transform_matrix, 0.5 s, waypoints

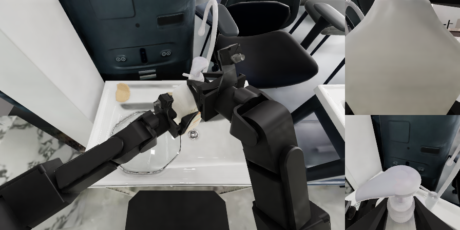R 470 -30 300, 81 52 -27, 54 -84 0, 35. L 474 -21 192, 61 -79 -5, -79 -61 -3, 61. Base. Camera 217 26 568, 51 0 -86, 0 -100 0
right matrix: 0.229 0.542 0.809 0.470 0.150 -0.841 0.521 -0.030 0.962 0.002 -0.274 0.300; gripper: 0.035
left matrix: 0.006 -0.791 0.611 0.474 -0.058 -0.611 -0.790 -0.021 0.998 -0.031 -0.050 0.192; gripper: 0.061
base: 0.000 0.000 0.000

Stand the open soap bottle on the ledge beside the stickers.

right matrix: 0.200 0.677 0.708 0.471 0.193 -0.736 0.649 -0.030 0.961 0.006 -0.278 0.301; gripper: 0.000
left matrix: -0.005 -0.871 0.491 0.476 -0.070 -0.490 -0.869 -0.020 0.998 -0.038 -0.058 0.192; gripper: 0.019
